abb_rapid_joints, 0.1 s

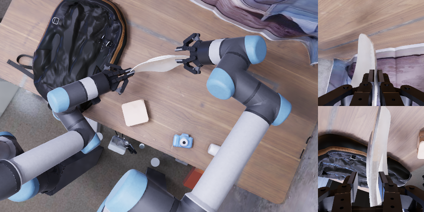R joints -191 -63 69 -76 -53 42, 656 -95 290, -15 64 -75, -88 -43 -19, 28. L joints -210 -75 136 -210 -97 183, 539 56 206, 68 -53 -50, 61 79 -2, 4. Camera 419 -118 1252, 5 2 -100, 40 -92 0
T_ROB_R: MoveAbsJ [-191.5,-62.6,68.5,-76.1,-53.2,42.2], vmax, fine, tool0;
T_ROB_R: g_MoveTo 27.5;
T_ROB_L: MoveAbsJ [-210.5,-75.5,135.8,-210.2,-96.7,182.5], vmax, fine, tool0;
T_ROB_L: g_MoveTo 3.9;

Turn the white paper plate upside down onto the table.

T_ROB_R: MoveAbsJ [-191.2,-62.5,69.1,-76.6,-53.3,42.6], vmax, fine, tool0;
T_ROB_R: g_MoveTo 21.7;
T_ROB_L: g_MoveTo 0.0;
